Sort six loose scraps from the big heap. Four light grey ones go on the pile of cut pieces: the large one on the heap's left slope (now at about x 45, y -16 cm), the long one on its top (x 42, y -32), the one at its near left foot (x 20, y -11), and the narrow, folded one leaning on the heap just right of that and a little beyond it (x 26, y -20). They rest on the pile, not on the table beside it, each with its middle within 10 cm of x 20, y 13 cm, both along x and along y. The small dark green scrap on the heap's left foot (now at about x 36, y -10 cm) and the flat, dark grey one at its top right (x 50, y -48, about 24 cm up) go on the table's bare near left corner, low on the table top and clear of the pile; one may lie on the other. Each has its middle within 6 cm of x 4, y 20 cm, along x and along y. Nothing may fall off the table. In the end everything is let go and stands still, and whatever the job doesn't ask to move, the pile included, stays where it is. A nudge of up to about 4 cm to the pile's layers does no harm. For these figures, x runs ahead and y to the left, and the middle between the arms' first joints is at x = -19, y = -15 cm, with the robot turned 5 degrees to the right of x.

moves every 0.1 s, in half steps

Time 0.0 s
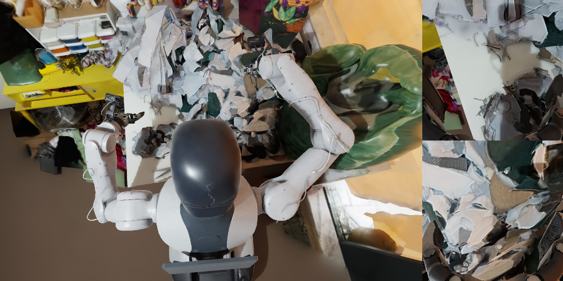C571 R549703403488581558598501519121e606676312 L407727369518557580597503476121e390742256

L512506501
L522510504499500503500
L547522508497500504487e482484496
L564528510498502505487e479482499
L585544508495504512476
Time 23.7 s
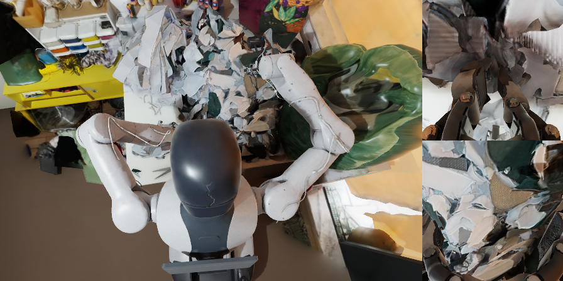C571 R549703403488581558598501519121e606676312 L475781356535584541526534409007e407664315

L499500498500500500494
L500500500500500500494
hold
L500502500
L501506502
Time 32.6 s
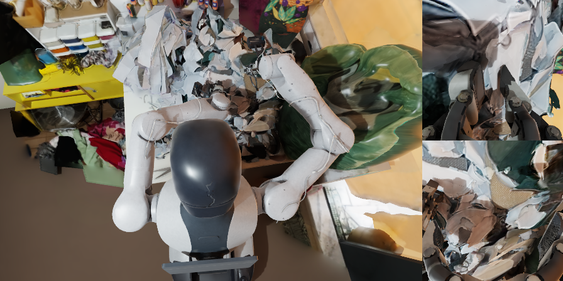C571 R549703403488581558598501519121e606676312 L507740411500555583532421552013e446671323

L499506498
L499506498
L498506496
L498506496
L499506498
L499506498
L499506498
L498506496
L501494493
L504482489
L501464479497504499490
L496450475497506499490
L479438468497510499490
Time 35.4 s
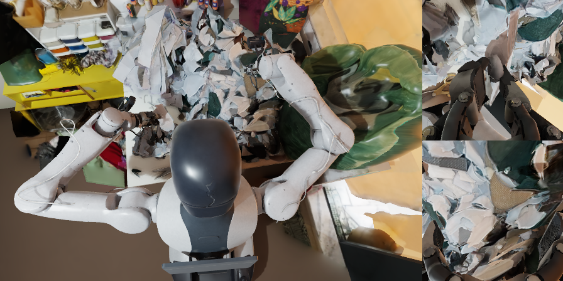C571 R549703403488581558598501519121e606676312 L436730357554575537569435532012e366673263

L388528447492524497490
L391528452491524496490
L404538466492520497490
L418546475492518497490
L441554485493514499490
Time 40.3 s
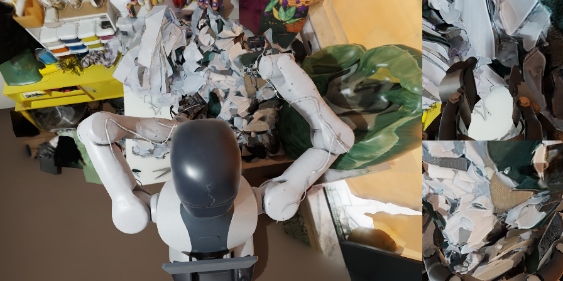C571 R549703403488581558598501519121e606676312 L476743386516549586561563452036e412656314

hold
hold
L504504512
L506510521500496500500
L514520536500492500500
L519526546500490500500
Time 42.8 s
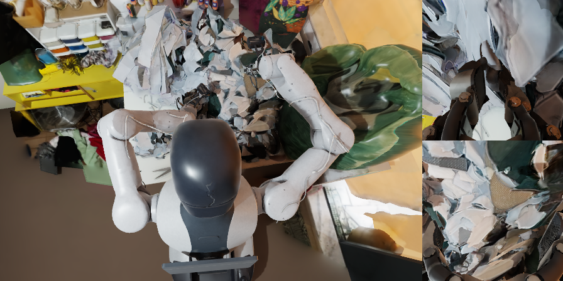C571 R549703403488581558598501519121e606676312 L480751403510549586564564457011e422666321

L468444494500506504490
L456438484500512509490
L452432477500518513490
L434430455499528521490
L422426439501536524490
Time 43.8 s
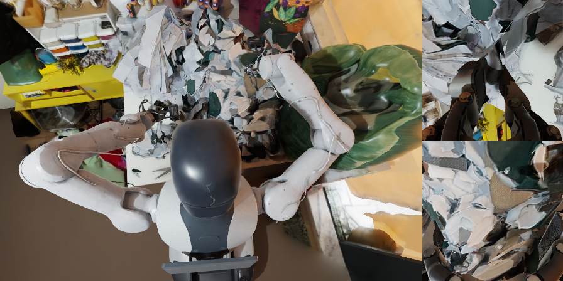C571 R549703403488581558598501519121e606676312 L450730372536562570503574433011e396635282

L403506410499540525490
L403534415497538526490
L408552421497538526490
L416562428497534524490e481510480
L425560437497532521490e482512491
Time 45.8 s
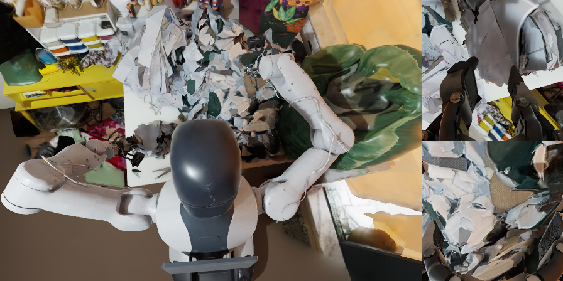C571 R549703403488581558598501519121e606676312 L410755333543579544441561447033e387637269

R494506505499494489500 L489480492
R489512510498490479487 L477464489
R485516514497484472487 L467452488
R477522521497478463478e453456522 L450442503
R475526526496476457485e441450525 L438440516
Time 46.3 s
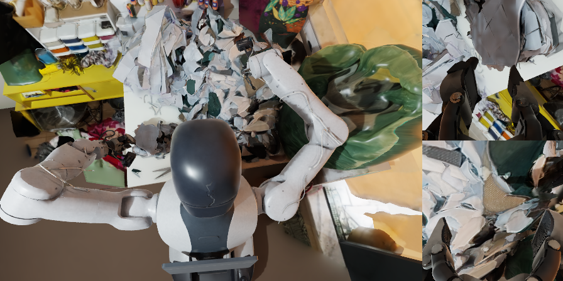C571 R547706407498583555594482531104e599671316 L404747331545579543442562447033e391632263

R476524528498474452477 L420438536
R474524529497472450484 L409440551
R471528526495472451476 L408452567
R469528527495472451484e418468524 L417468571
R471530526496474453477e417470517 L430480565
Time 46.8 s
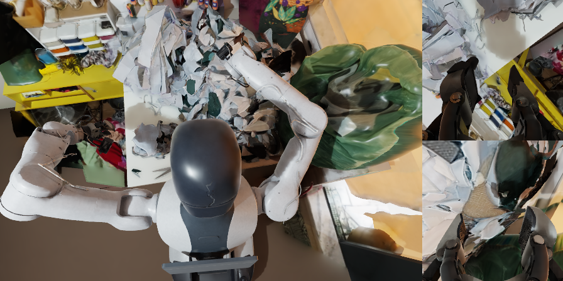C571 R541713414519582554568449553069e582664323 L383733343543579543441561447033e388635265

R476522528498474452485 L440486558e465542529
R479520524497476459481 L454492546e472538523
R479522520498480465488 L462492540
R483518515497484472487e446490505 L473496527
R486516512497488477493e451486500 L483498520
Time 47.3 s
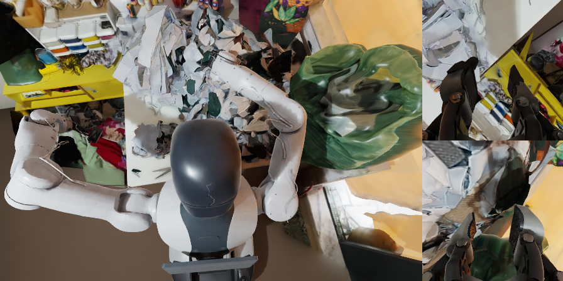C571 R536719420535573558534432565042e566662327 L371731354543579544441561447033e382643271

R494504510502492481493 L494500510
R493502508501494488500 L497500504
R497502504500496496500
hold
Re494494496
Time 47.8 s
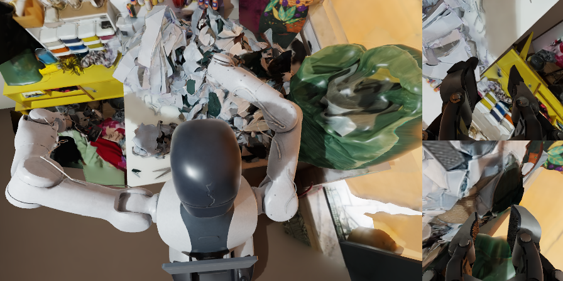C571 R535719421538571560527430566037e561661327 L371730355543579544441561447033e382643272

Re492494497
hold
hold
hold
R505508506
R513516512
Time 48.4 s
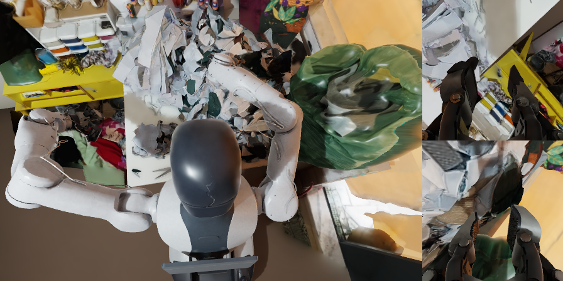C571 R535719421538571560527430566037e561660326 L371731355543579544441561447033e382643272

R525528519
R535538525
R538538526
R531536522e495516507
R524532521e489514505
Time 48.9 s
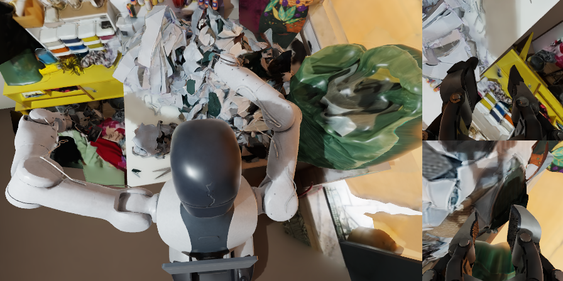C571 R542727427538571560527430566037e562665328 L371731355543579544441561447033e382643272

R520528521
R513524516
R511520512
R505510506499500498464
R503504501499500498464
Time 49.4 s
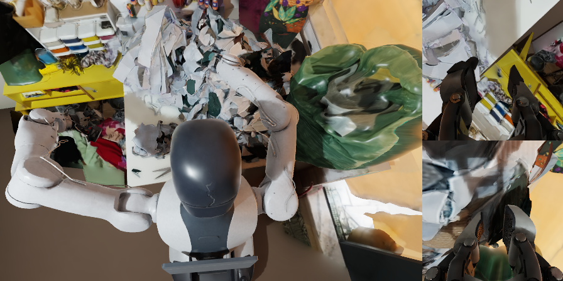C571 R544731431538570560527430566018e560668330 L371731355543579544441561447033e382643272

R500502500500500500477
R502504499498500501489
R502504499498500501491
R501506497498500501492
R501504497500500500492
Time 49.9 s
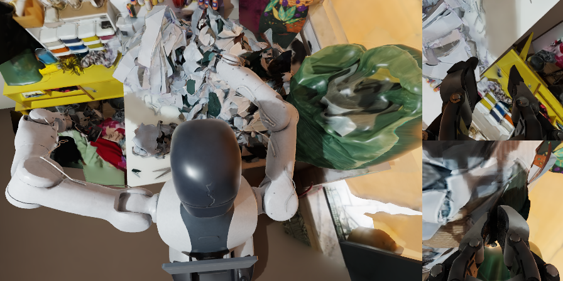C571 R544731431538570560527429566009e560668330 L371731355543579544441561447033e382643272

R499504498500500500492
hold
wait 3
R498488496
R494476492
R485456483500496500492
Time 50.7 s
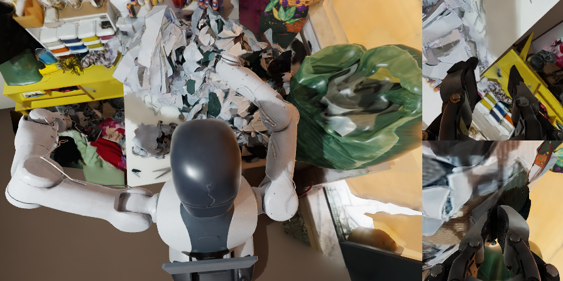C571 R543730429538571559526430567009e561666329 L371731355543579544441561447033e382643272

R479442477503492501492
R469432469504486503492
R461430459504480503492
R442426440504470503492
R427424427504462504492
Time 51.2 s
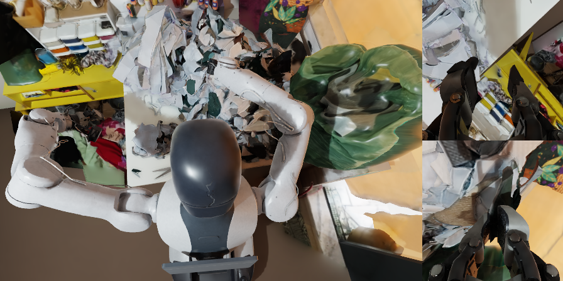C571 R532717417525572565514431571009e568654322 L371731355543579544441561447033e382643272

R413440416504458504492
R407458410504458504492
R403478406504458504492
R401484407504458504492
R401492407504458504492
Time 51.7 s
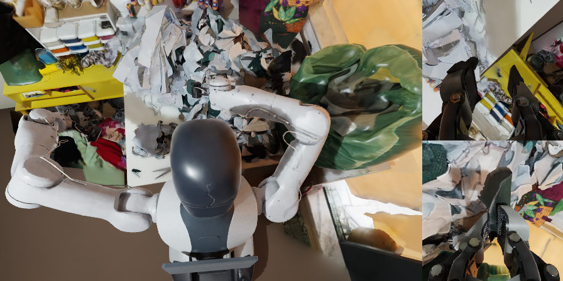C571 R508712394496572570490430571009e575646314 L371731355543579544441561447033e382643272

R399494408504458504493
R401494407504460504493
R399494408504460504493
R397496407504458504493e488500504
R396498405504458504493e482504509
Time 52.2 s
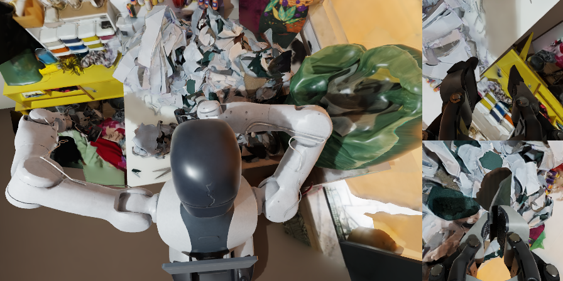C571 R483713370469570564468429562009e573644313 L371731355543579544441561447033e382643272

R395504403503458505493
R395508403502456504493
R396512405504458503493
R397514407504458504493
R396516405503458505493
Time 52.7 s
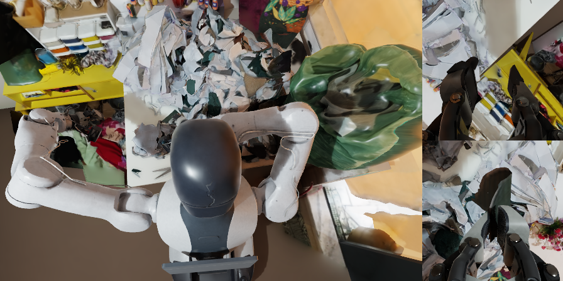C571 R457717346445568549450427546009e564645316 L371731355543579544441561447033e382643272

R397518404502458504493
R396518405504458503493
R396518405504458504493
R396524405503458505493
R395532408502456504493
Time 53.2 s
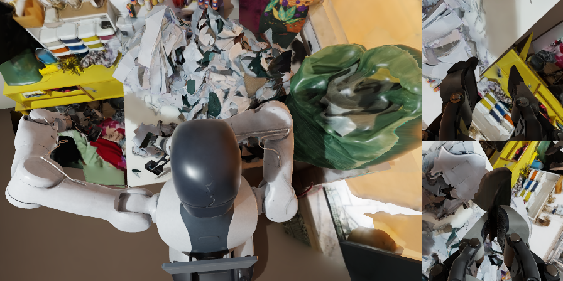C571 R432723323429565525439424525009e547650319 L371731355543579544441561447033e382643272

R398550417502456504493
R400564427503458505493e415562514
R409584441502460504493e418578515
R414594445499460503493
R427594458501464502493
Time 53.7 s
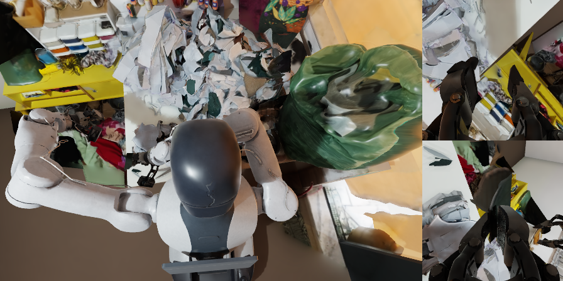C571 R409742306422562497437422500008e527666322 L371731355543579544441561447033e382643272

R436588467502470504493
R448578477502478504493e455588500
R459572481503482501493e469594505
R475570486499490503493
R485570492
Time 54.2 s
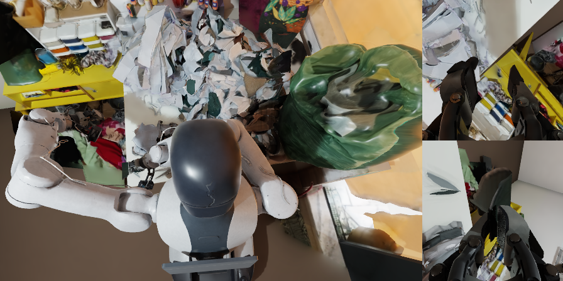C571 R399761301423561484440421489008e518685321 L371731355543579544441561447033e382644272

R504570498e506578508
R516562501e517568512
R536546509
R547534514
R551530517
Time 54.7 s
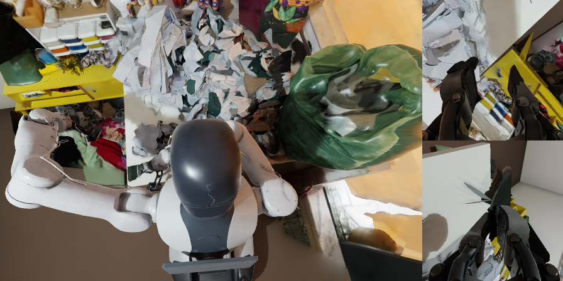C571 R405773300423561483440421489008e521696324 L371731355543579544441561447033e382644272

R547530517e547532521
R541532515e547540517
R538530512
R528522511501500502523
R522518512502500499523
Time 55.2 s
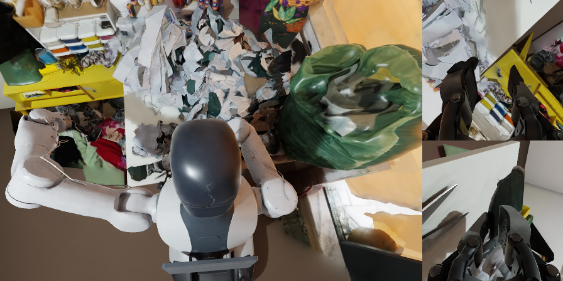C571 R416782302423561483439421489019e530703328 L371731355543579544441561447033e382644272

R507506510501500502518e515516503
R501500506e512514501
R496494506
R496492509
R496492509
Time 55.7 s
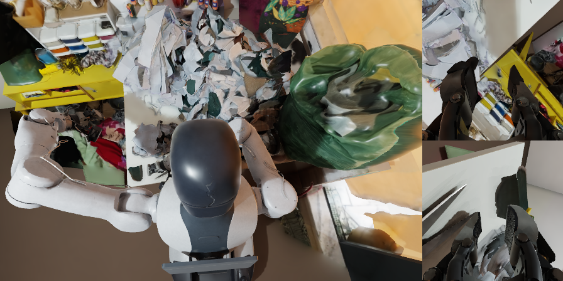C571 R417783302423561483440421489029e532705328 L371731355543579544441561447033e382644272

R496494509
R496496506
R497496504
hold
hold
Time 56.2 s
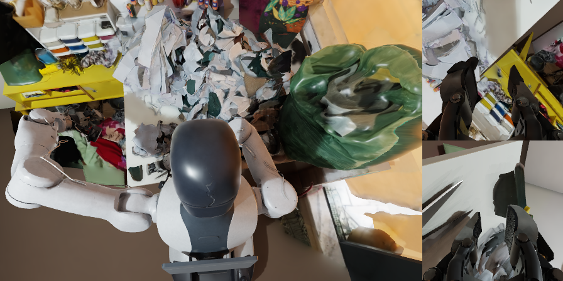C571 R417782303422561483440421489029e532704328 L371731355543579544441561447033e382644272

hold
R507490501
R514480502
R524462508
R530450511
R533436517
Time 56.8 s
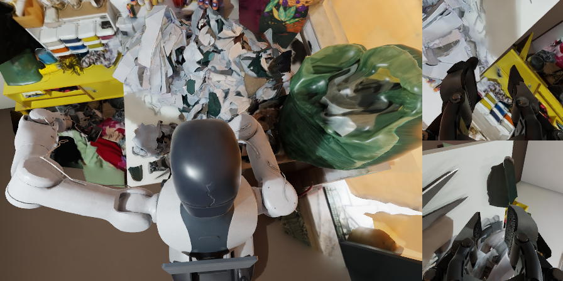C571 R421774304422561483440421489029e538698331 L371731355543579544441561447033e382644272

R535432520
R539420528
R540412531
R538414530
R534422528
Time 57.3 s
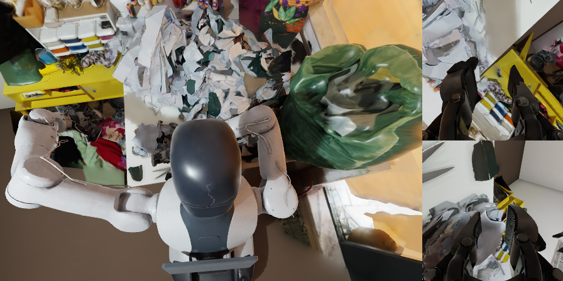C571 R431755310422561483440421489029e550686333 L371731355543579544441561447033e382644272

R529438521
R523448520
R515466512
R512476510
R506490504
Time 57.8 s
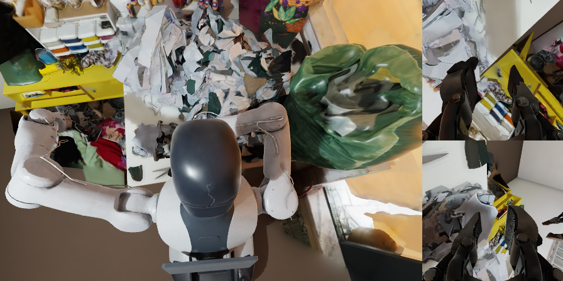C571 R435745314422561484441420489029e557679333 L371731355543579544441561447033e382644272

R503498501
hold
hold
hold
hold
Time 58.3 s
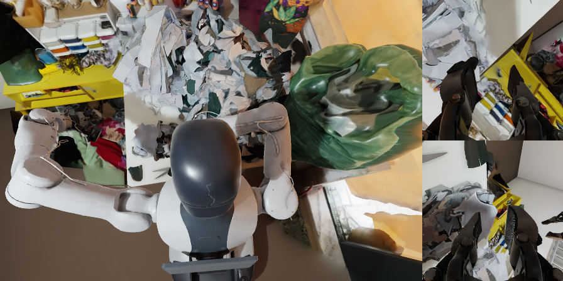C571 R435745314422561484441420489029e558679333 L371731355543579544441561447033e382644272

hold
hold
hold
hold
hold
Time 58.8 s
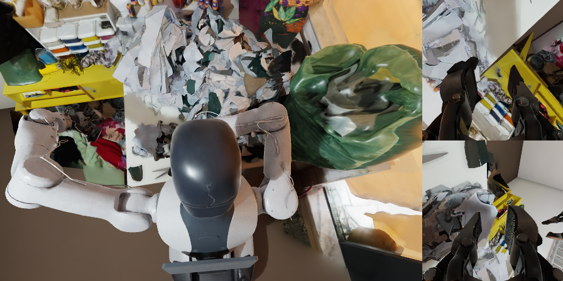C571 R435745314422561484440420489029e558679333 L371731355543579544441561447033e382644272

hold
hold
hold
hold
hold
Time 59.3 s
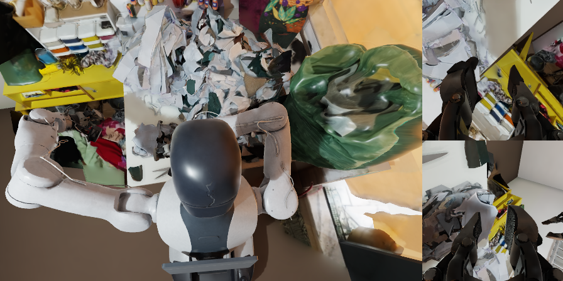C571 R435745314422561484440421489029e558679333 L371731355543579544441561447033e382644272

done
